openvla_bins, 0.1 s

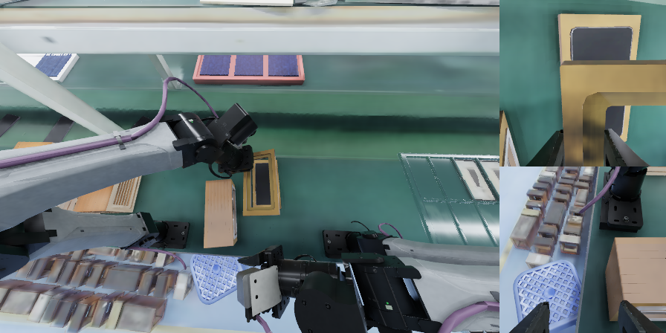R -13 241 318, -85 25 47, -9 -93 35, 40. L -12 0 463, 37 23 90, 93 -15 -35, 22. Camera 568, -2 -35 -94

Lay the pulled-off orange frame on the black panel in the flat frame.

127 130 129 128 134 125 113 136 131 141 127 113 134 0
